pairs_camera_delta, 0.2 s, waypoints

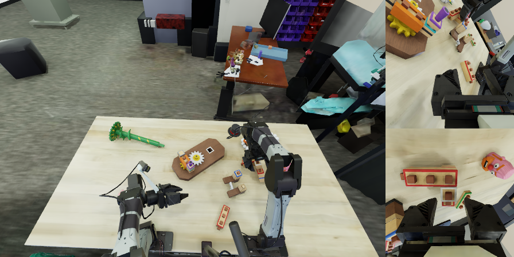R 361 213 857, 39 76 52, 92 -29 -27, 61. L -49 277 716, 90 -5 43, 43 -2 -90, 57. Camera 865, 2 -63 -78

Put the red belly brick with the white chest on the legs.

R: position x=+3 y=-3 z=+29 rotation rx=+5.8 ry=+0.0 rz=+0.2 grip=+1 | L: position x=+2 y=+1 z=-2 rotation rx=-1.1 ry=+1.7 rz=-0.9 grip=+1
